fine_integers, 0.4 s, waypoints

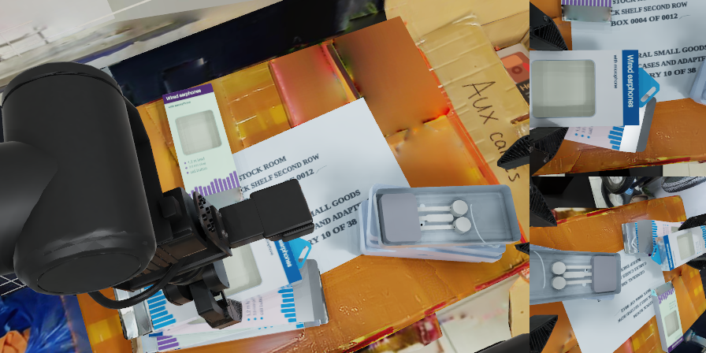R 256 -261 150, 16 62 -77, 97 -24 0, 95. L 275 76 93, 0 -17 -99, -100 -4 1, 80. Camera 164 54 698, 34 -10 -94, -28 -96 0
25553,-26106,15013,-20576,-16106,-7494,9469,27520,7568,9305,21748,-20876,1694,7993

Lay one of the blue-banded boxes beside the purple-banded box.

25552,-26128,15011,-20574,-16113,-7485,9458,31556,5332,15409,24609,-17752,2121,4487
